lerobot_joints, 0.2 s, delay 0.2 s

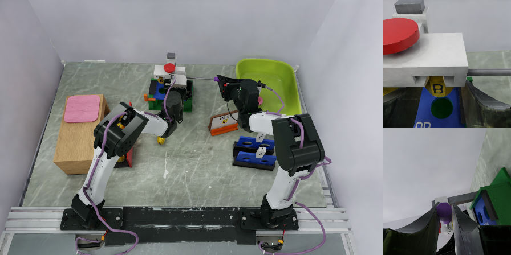R joints 15 105 52 40 3 93, 500 -149 180, 96 20 -21, -22 1 -98, 16. L joints -39 131 73 64 -35 4, 526 19 137, 99 -6 8, -6 -100 -1, 53. Camera -178 0 946, 51 -3 -86, -1 -100 4
{"right_j1.pos": 14.7, "right_j2.pos": 105.1, "right_j3.pos": 52.3, "right_j4.pos": 39.8, "right_j5.pos": 2.5, "right_j6.pos": 93.5, "right_grip.pos": 18, "left_j1.pos": -38.5, "left_j2.pos": 131.1, "left_j3.pos": 72.8, "left_j4.pos": 64.0, "left_j5.pos": -34.6, "left_j6.pos": 3.8, "left_grip.pos": 58}

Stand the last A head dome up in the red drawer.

{"right_j1.pos": 14.7, "right_j2.pos": 105.1, "right_j3.pos": 52.3, "right_j4.pos": 39.8, "right_j5.pos": 2.5, "right_j6.pos": 93.5, "right_grip.pos": 10, "left_j1.pos": -40.9, "left_j2.pos": 127.4, "left_j3.pos": 63.7, "left_j4.pos": 69.6, "left_j5.pos": -37.1, "left_j6.pos": 3.8, "left_grip.pos": 58}
